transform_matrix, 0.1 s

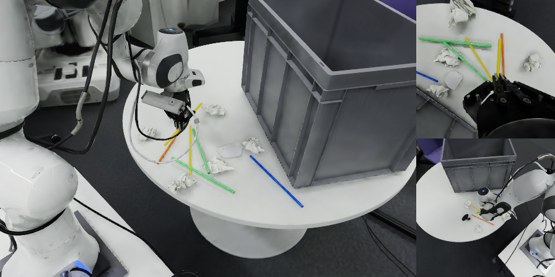R 492 156 88, 0 0 -100, -28 96 0, 7. Camera 1 -480 773, 52 52 -68, 70 -71 -1
matrix: -0.961 -0.278 0.001 0.492 -0.278 0.961 -0.002 0.156 0.000 -0.003 -1.000 0.088; gripper: 0.007

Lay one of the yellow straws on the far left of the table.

matrix: -0.961 -0.278 0.001 0.494 -0.278 0.961 -0.002 0.164 0.000 -0.003 -1.000 0.088; gripper: 0.006
